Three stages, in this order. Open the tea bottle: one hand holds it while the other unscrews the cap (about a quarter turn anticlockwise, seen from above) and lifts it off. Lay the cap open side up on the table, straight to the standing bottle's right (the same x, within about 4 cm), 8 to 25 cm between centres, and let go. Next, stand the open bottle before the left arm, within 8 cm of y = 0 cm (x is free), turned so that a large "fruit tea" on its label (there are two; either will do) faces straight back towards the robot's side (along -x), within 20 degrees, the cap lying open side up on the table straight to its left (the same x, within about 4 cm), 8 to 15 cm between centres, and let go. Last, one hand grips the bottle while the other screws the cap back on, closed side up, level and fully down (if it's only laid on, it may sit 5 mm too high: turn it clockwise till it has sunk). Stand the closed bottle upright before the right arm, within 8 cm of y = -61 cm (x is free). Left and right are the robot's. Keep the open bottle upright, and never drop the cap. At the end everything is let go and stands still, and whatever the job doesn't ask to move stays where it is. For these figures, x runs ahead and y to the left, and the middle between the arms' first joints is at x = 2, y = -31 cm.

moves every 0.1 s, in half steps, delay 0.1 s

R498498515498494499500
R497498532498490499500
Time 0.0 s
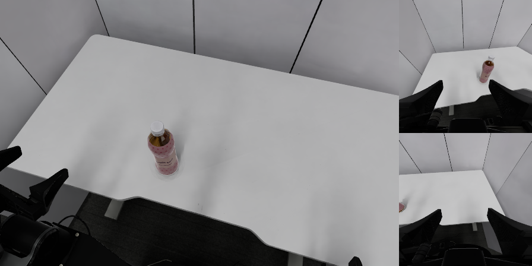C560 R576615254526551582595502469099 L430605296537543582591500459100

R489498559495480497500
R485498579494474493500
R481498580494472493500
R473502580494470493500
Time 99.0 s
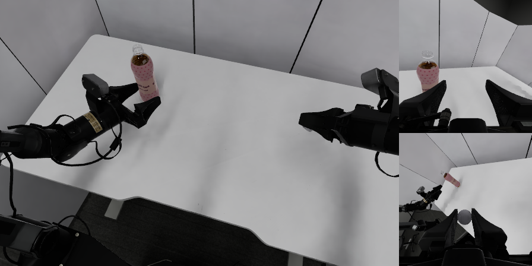C560 R553603318441557558579556525029 L467626352570514570571478434086

R554510479516494475490 L467542547499486517500
R556512478517494472490 L466544549497484518500
R566512475520494467490 L461550554497482519500
R552510479515496473490 L467542545498486515500
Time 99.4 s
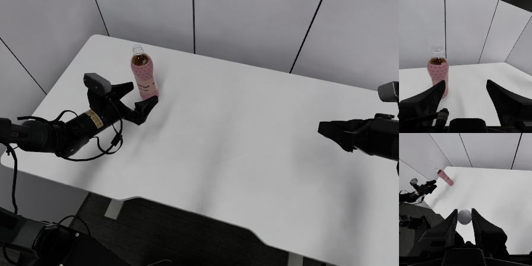C560 R563605315448559562585541532029 L462632358564520574577484438089

R554510479517494472490 L463546546499484517508
R557510480517496472490 L463546546499484517508
R553510481518496474490 L467542545499486517500
R545508483514496477490 L468540540498486515500
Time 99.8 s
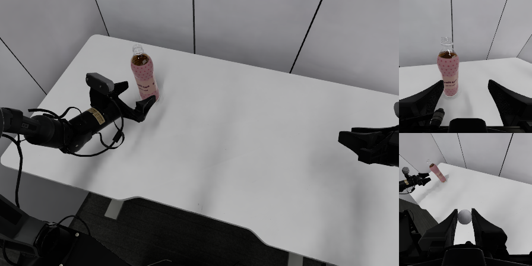C560 R573607312456561566589524538029 L458639364557525578582491444096

R539504485514498482490 L473534537497488513500
R534502488512498484490 L474532532497488511500
R528500490511500487490 L477528529496490509500
R523498492509500489490 L478524525498490507500
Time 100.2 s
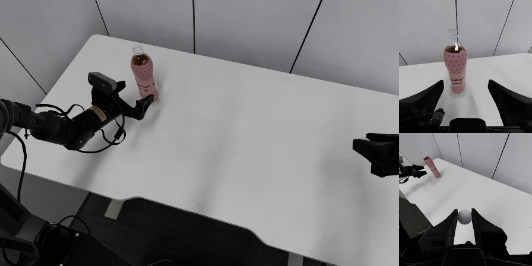C560 R580609310461561568590511542029 L455643368552529581585496447096

R517498493509502493490 L481520520498492507500
R515498496509502493490 L483518519498492507500
R515498496509502493490 L483518519498494507500
R515496496509502493490 L483520521498492507500
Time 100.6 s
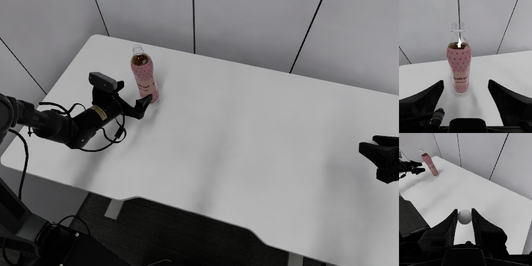C560 R582610309462561570590505544029 L454645370549531582586498449096

R515496496507502494490 L483520519497492505500
R509496495505502496490 L486516516499494504500
R503496497 L489512511
R502496499 L491508511
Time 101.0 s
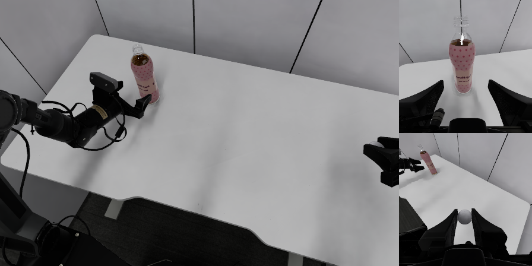C560 R584610308464560571589501545029 L453647372547532582587500451096

R502494499 L493506510
R502494499 L493506510
R502494499 L492506508
R502494499 L492504508
R502494499 L493504510
R500496500 L493504510
L492504508
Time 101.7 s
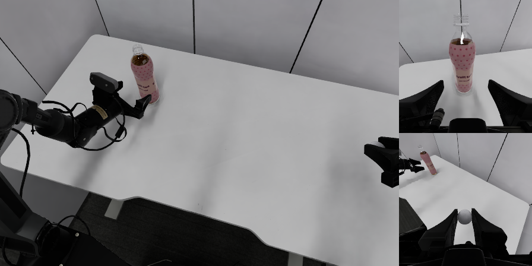C560 R584609308464560572590501544029 L452648372547532582587500451096

L492506508
L492506508
L492504508
L492504508
L492506508
L492504508
L492504508
L492506508
L492504508
L492504508
L492506508
L492504508
L492504508
L492506508
L492506508
L497508518
L501512527
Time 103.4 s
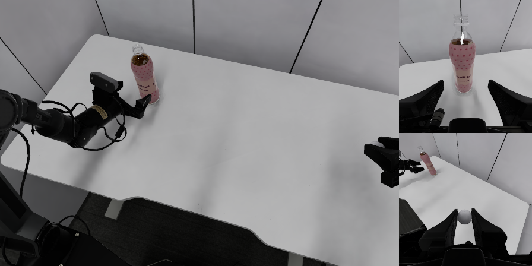C560 R584609308464559572590501544029 L452648372547532582587500451096

L510518545
L519524559
L527530567
L528532569
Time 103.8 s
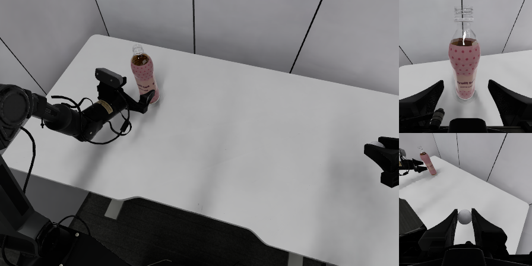C560 R584609308464559572590501544029 L455649379546532583587500451096

L521528554
L516524541
L506518523
L502512514
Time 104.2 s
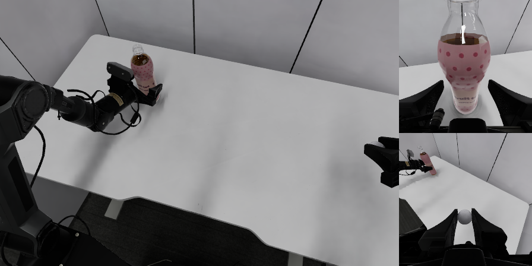C560 R584609308464559572590501544029 L459653387546532583587501451096

L498510507496498501460
L498508507498498501460
L498508507498498501460
L498508507498498501460
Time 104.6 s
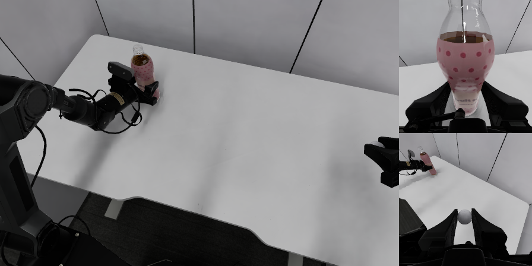C560 R584609308464559572590501544029 L459653387546532583588501452062

L500508506498500501460
L498508507498500501460
L498508507498498501460
L498492509500498500490
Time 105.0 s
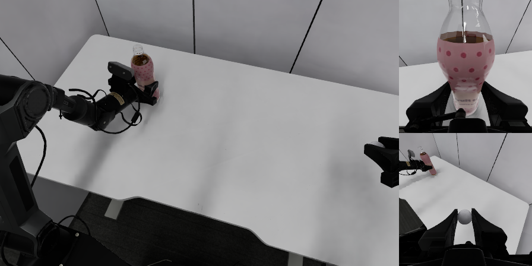C560 R584609308464559572590501544029 L459653387546532583588500452061

L499474511504498499490
L511446509508502498490
L521416507513504494490
L546412495517512493490
L570410484520520490490
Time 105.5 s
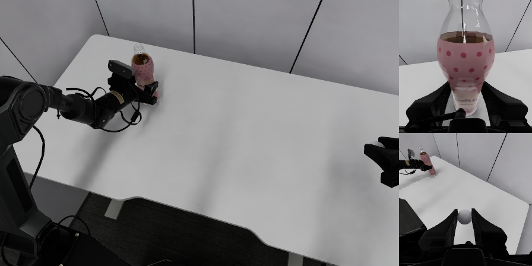C560 R584609308464559572590501544029 L459652386546536582587500451061

L574416483522522490490
L578428476518522491490
L580434474518524491490
L583436471516524489490
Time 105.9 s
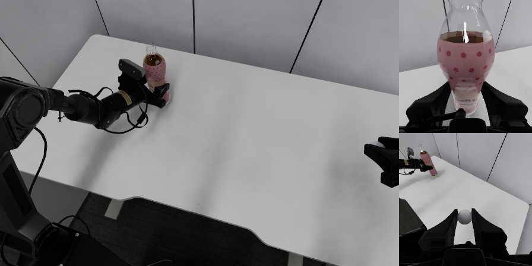C560 R584609308464559572590501544029 L470648381555534576581501441061

L564438482516518489490
L565438482516518489490
L571438478516520489490
L582436473515522487490
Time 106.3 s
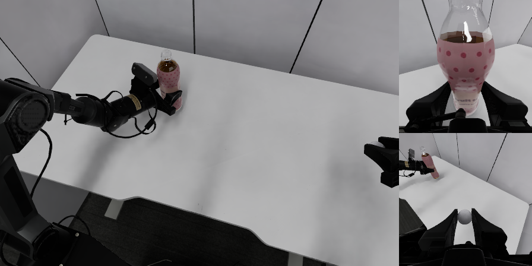C560 R584609308464559572590501544029 L480648375563535569573501432061

L566434484517518487490
L568432483517518487490
L574430483517520487490
L587430478517522485490
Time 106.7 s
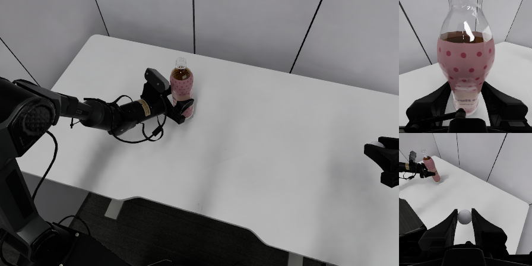C560 R584609308464559572590501544029 L490648368570536561566501424061

L571432486517518485490
L572436484515518486490
L576440483513520486490
L587442476513522486490
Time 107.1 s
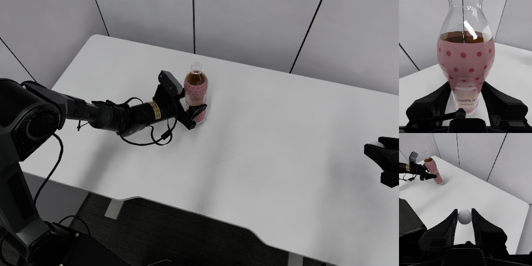C560 R584609308464559572590501544029 L500646363577534554557501418061

L572442482513518486490
L573442480512518484490
L577442478510520485490
L588442473510524485490
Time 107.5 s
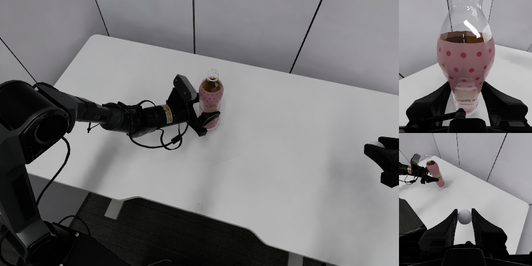C560 R584609308464559572590501544029 L510646357582534545548502412061

L572442482510518485490
L573440480510520485490
L578440476510520485490
L589440471508522485490
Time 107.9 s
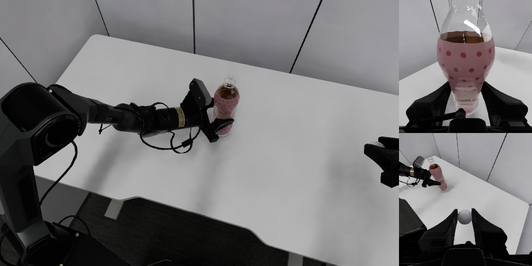C560 R584609308464559572590501544029 L520646352587534536537502407061

L573440478508518483490
L574440475508520483490
L578440474508520483490
L588438467508524483490
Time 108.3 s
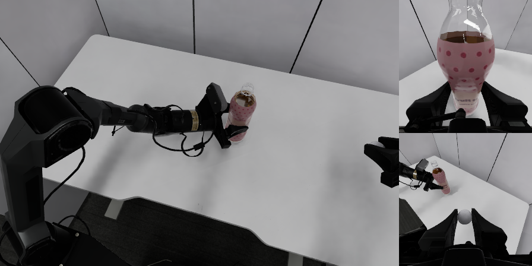C560 R584609308464559572590501544029 L530646346590535526527502404061

L572438474508518483490
L573436471506520484490
L579436470506520484490
L588436467504524484490
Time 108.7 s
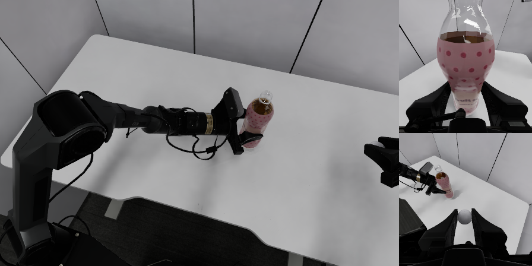C560 R584609308464559572590501544029 L540646341593534516516502401061

L571436472506518484490
L572436469504520484490
L578438466504520484490
L587436463502524485490
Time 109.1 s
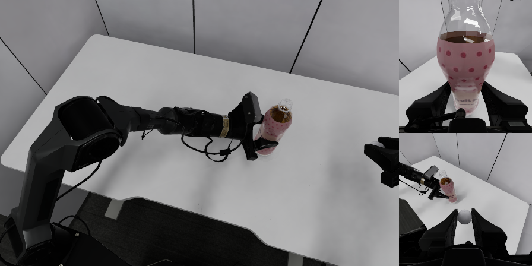C560 R584609308464559572590501544029 L550646335594534506505502400061

L569436470502518485490
L568434467502520485490
L575434464502520485490
L584432460502524485490
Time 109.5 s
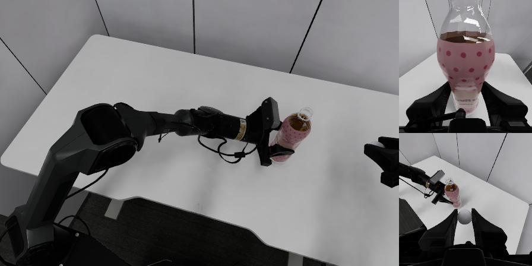C560 R584609308464559572590501544029 L560647330594534495494502400061

L566432467502518485490
L565438463502520485490
L572442461500522485490
L566444469500518485490
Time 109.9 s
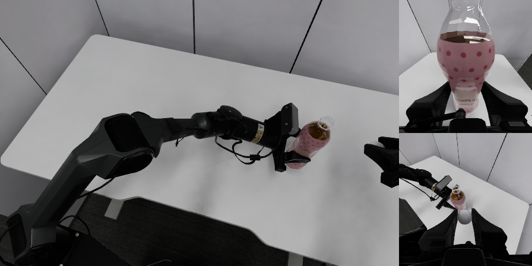C560 R584609308464559572590501544029 L571648325593534485483503401061

L556456470499516488490
L547466474499512490490
L533476485500508492490
L521476492498504492490
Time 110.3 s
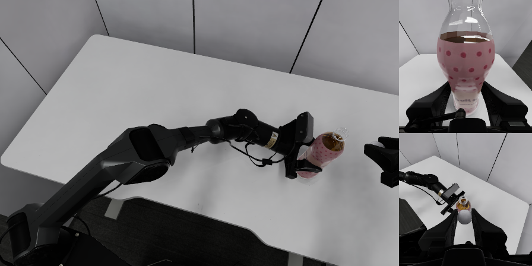C560 R584609308464559572590501544029 L578652320591534476474501403061

L514470498500500492490
L510478499498500492490
L510486499498500494490
L508490500
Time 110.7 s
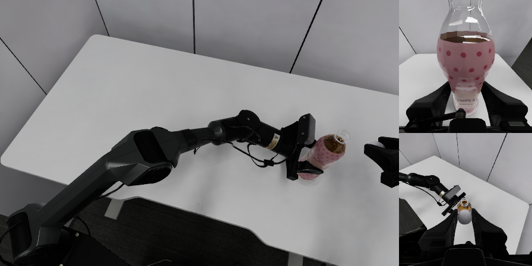C560 R584609308464559572590501544029 L579653319591534475473501404061

L508494500499498496490
L506500500
L506504500498498499490
L504510501
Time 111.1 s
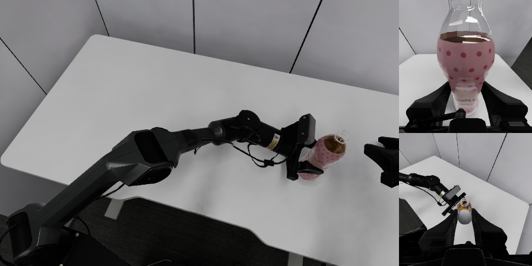C560 R584609308464559572590501544029 L579653319591534474473501404061

L504510501
L506510500
L504510501
L504510501
L504510501
L504510501
L504510501
L504510501
L504508501
R494504510 L504510501
R489508522 L504510501
